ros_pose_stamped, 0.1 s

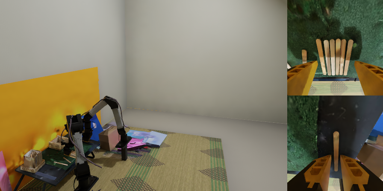R 306 -187 27, 12 -4 -99, 19 -98 6, 20. L 305 24 31, 13 -4 -99, 0 -100 4, 86. Camera -665 1167 855, 30 -92 -25, -95 -31 0
right_pose: {position: {x: 0.3059, y: -0.1871, z: 0.0265}, orientation: {x: 0.993, y: 0.099, z: 0.058, w: 0.026}}
right_gripper: {position: 0.0199}
left_pose: {position: {x: 0.3053, y: 0.0239, z: 0.0314}, orientation: {x: 0.998, y: 0.001, z: 0.068, w: 0.019}}
left_gripper: {position: 0.0864}

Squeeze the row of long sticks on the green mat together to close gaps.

right_pose: {position: {x: 0.3030, y: -0.1878, z: 0.0235}, orientation: {x: 0.993, y: 0.097, z: 0.054, w: 0.028}}
right_gripper: {position: 0.0196}
left_pose: {position: {x: 0.3037, y: 0.0267, z: 0.0219}, orientation: {x: 0.998, y: 0.000, z: 0.063, w: 0.015}}
left_gripper: {position: 0.0862}
